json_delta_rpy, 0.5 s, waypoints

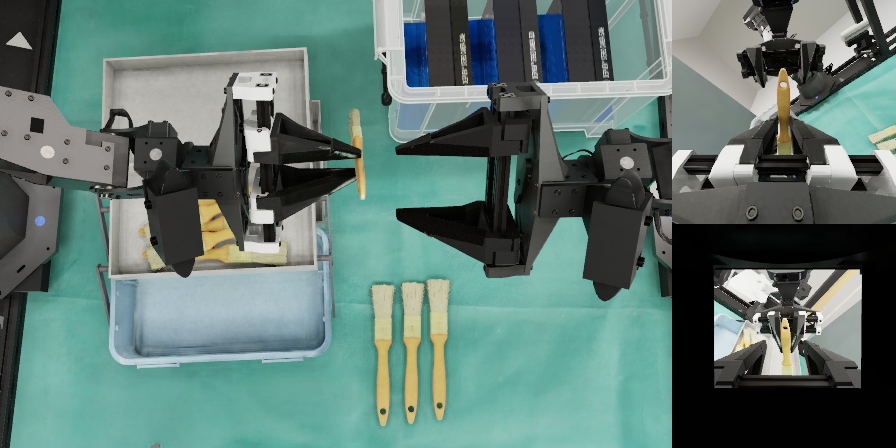R -25 -47 307, -2 100 -4, 80 4 60, 47. L 0 4 276, 0 -100 -3, -77 2 -64, 13. Camera -150 0 799, 18 3 -98, 1 -100 -2

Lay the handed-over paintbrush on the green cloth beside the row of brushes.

{"right": {"position": {"x": 3.2, "y": 10.3, "z": -5.7}, "rotation": {"roll": 2.0, "pitch": -2.6, "yaw": -1.4}, "grip": 0.74}, "left": {"position": {"x": -1.6, "y": -2.0, "z": 2.8}, "rotation": {"roll": -0.4, "pitch": 0.0, "yaw": -0.2}, "grip": 0.00}}
